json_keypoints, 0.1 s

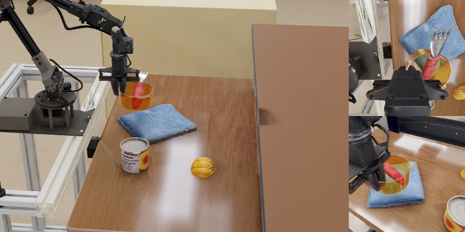R 156 13 110, 1 0 -100, 100 -3 1, 5. Camera 362 -1241 748, -5 87 -49, 100 6 0
{"arm": {"points": [154.2, 12.8, 229.7, 143.3, 13.0, 109.6, 168.0, 12.2, 109.9]}}

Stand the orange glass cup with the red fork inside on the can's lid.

{"arm": {"points": [154.9, -17.8, 230.2, 146.1, -17.2, 110.1, 166.0, -18.7, 110.3]}}
